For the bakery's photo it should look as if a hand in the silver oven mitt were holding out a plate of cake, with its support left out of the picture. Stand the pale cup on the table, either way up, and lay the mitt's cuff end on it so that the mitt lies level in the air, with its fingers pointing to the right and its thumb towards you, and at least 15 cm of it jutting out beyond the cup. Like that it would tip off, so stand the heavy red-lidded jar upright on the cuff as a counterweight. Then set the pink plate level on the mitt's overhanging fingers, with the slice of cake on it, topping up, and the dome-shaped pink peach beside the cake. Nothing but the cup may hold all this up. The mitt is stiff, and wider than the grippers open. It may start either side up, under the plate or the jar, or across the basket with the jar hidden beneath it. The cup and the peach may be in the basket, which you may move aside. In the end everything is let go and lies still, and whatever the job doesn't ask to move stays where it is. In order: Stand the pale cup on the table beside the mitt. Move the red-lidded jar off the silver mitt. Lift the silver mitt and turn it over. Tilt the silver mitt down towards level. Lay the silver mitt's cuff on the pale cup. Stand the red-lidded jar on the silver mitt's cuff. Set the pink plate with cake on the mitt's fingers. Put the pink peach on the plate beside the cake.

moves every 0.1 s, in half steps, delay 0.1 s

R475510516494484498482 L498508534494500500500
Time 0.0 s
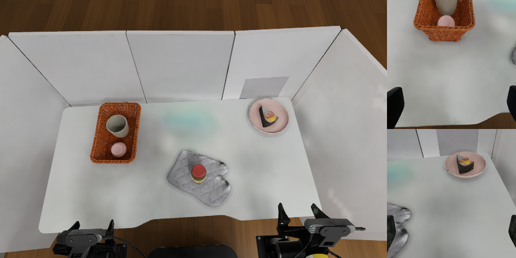C565 R576681269499540592600509497100 L424690259495565576600499508100

R452522531488468495482 L495516568488500499500
R416538550479448490491 L490526612480498499500
R395548563475436486500 L488530637478498498500
R377552567473432484500 L487534657480498499500
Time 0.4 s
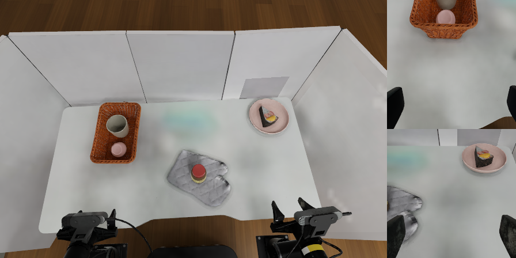C565 R568685272484548586599506515083 L423693270495572569600499509100

R369552569471430482500 L486536669482498499500
R363554570474434478500 L483538677484500501500
R358552572476436476500 L483534683488498499500
R356544576482440477500 L483536683490498499500
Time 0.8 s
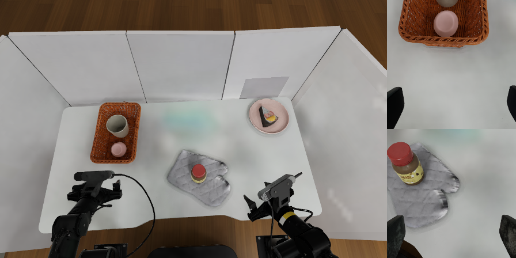C565 R546697282459570558583502556083 L421703299495583556600500510100

R356542578485442479500 L483536681490498499500
R364542574487448481500 L483540679490500499500
R373542571489450483500 L483538677490500499500
R393536558493456487500 L484538667490500499500
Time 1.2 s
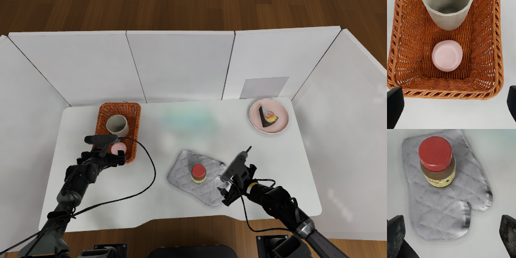C565 R525706293455582535562501578083 L418711328495587548600500510100

R410528548495460492500 L485536657490498497500
R446516526496474496500 L487532625486498497500
R473508510496486498500 L489526599484498497500
R492502501498494500500 L494516556488500497500
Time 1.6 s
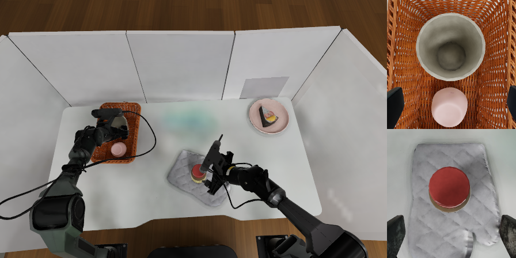C565 R516710299453584526549501587083 L417716350495590544599500510100

R496500502 L498508524492500497500
R496498502 L500504504
R496498502
hold
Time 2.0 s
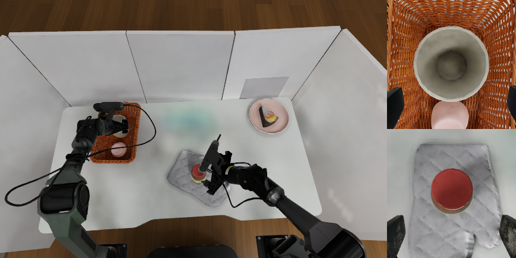C565 R515710299452584525548501588083 L416718354496592540599500510100

hold
hold
hold
hold
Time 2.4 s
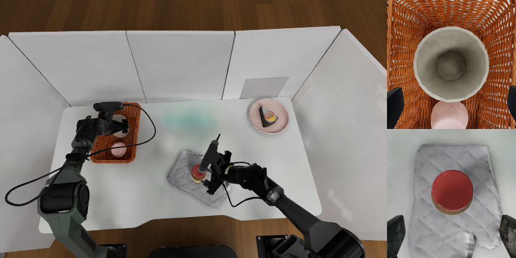C565 R515710299452584524547502588083 L416718354496592539599500510100

hold
R487518507 L495522516
R475538516 L492544531502498500500
R466552524 L491554535
R464552527 L493552536
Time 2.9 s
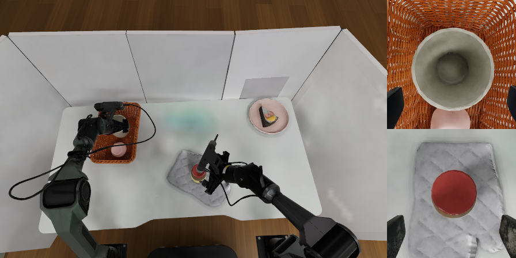C565 R513714299453585522547503588083 L415723357496592538599500511100

R468542526506502502500 L496542532
R474534522506502502500 L496536530
R478528520506502502500 L498532528
R481526519506502502500 L498532526
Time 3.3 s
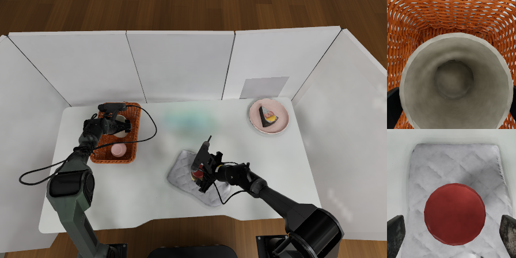C565 R509722302453585522547503588083 L415731360496592538599500511100

R487514515 L499520520
R493504512 L499508512
R497498510 L499496508
R497496508 L499494508
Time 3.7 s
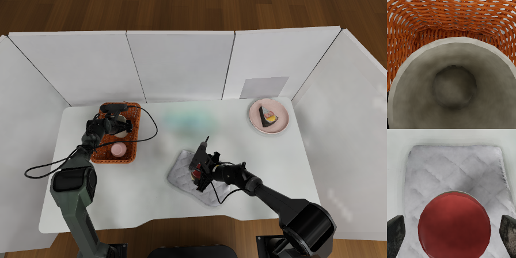C565 R507725303452585523547503588083 L415735362496592538599500511100

R497496508 L499494508504500500474
R497496508 L499494508504500500474
R498498506502502500460 L500496506504500500486
R500500504502502500460 L500496506504500500487
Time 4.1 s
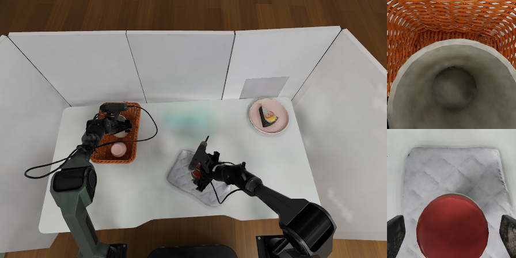C565 R506725304452584524548502588076 L415735363496592539599500511088

R500500502500502500469 L500466504504500500487
R502500500500500500487 L500438502502500500487
R502502500500500500487 L500408498
R502502500500500500487 L500380500
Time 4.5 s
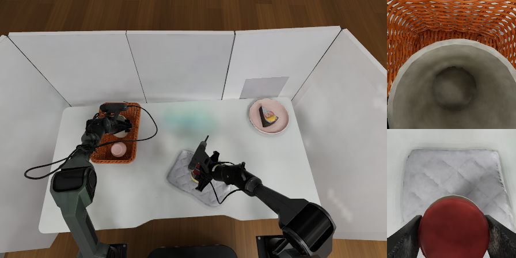C565 R506725304452584525548502588052 L415733362496593537599499511088

R500470502 L500366502506500500490
R500440504502502502490 L500364500506500500490
R499428536502508502490 L521384463504514502490
R497420572506514504490 L541404427504526502490
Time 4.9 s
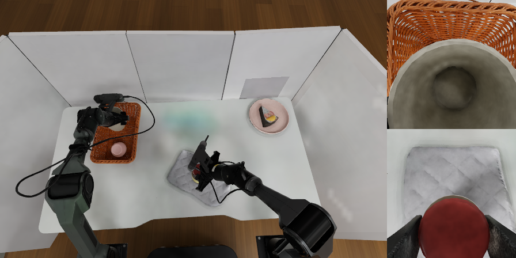C565 R507724303454586523548503588051 L415716363497592539599499510088

R495434620510522507490 L566440388502542502490
R499458646510526507490 L584470368500550502490
R503480653508528505490 L598486359502556500490
R505486651506528504490 L602488361504558500490
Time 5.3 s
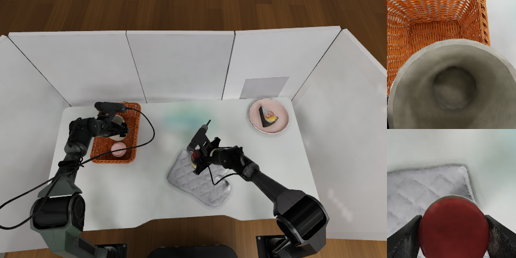C565 R506719320456585528558503582051 L424708345505593537599499490088

R503484649508530505490 L600490363506560500490
R503478651510530505490 L598494363506560500490
R502482633510526505490 L594522366506562500490
R502488612510520505490 L592548370504564498490
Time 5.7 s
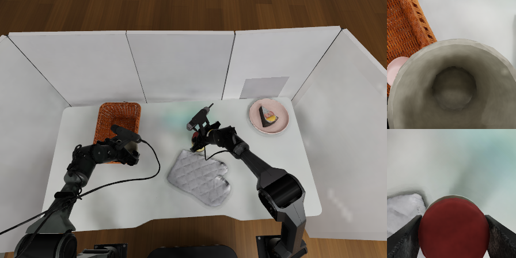C565 R505724343462586534570503571051 L439709321517593534591499458088

R501496572510512505490 L580582386504562498490
R499500540510506505490 L574602397504560498490
R496492522510502505490 L560606420506552500490
R495492520510500505490 L549604435504544500490
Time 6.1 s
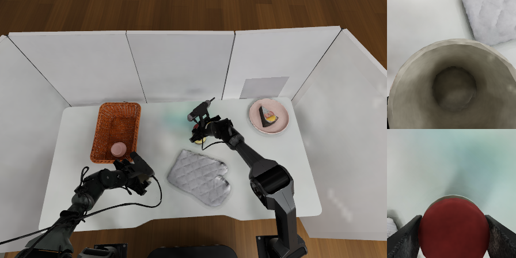C565 R506729352465586537575502566051 L452723302529592526571498430088

R497492514508500505490 L531584462502528500490
R499490510506500502490 L517566481502514498490
R499490508 L511544493
R502490506 L511534493
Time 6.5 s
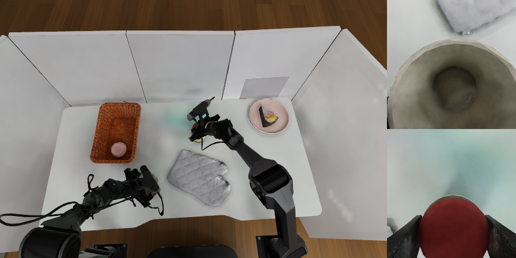C565 R505729354464584539575502566051 L456736297531592525561501420088

R502490506 L511520489
R502490506 L513510487496504496490
R502490506 L513504485494504496490
R502490504 L511504485494504498490
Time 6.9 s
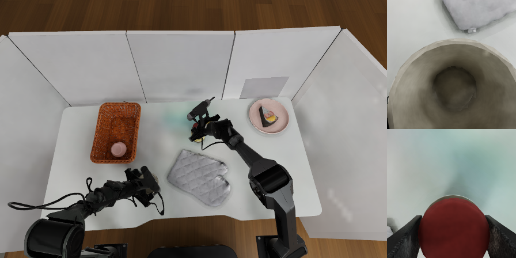C565 R505729354464584539575502566051 L456739297531591526561502421088

R502492504 L511504485494504498490
R502492504 L511504485494504498490
R502492502 L511504485496504498490
R502492502 L511504487496504496490
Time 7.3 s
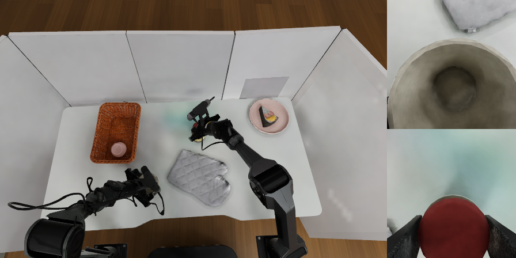C565 R505729354463584540575501566051 L456739297531591526561502421088

R502494502 L509502487496504498490
R500494502 L509502487
R500494502 L507502488
R498494500 L503502492
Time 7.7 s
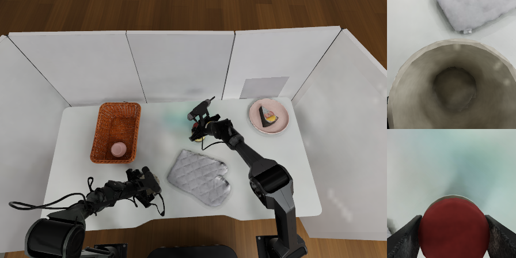C565 R505729354464584540575501566051 L457739296532591525559501420088

R498494500 L500502496
R498494500
R500494500
R500496500
R498496500
R498496502
R498496502
R498496502
R498496502
R498496500500500500532 L498500498498498500514
R498496500500500500532 L498500498498498500513
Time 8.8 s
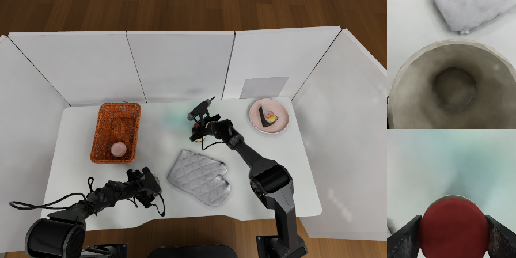C565 R505728354463584541575501566060 L457739296532591524560500420090

R500500500500500500522 L488474493500500500510
R502522494 L476442496
R516516475490500495500 L463404489506502500500
R527500462488500493500 L451380484506500500500
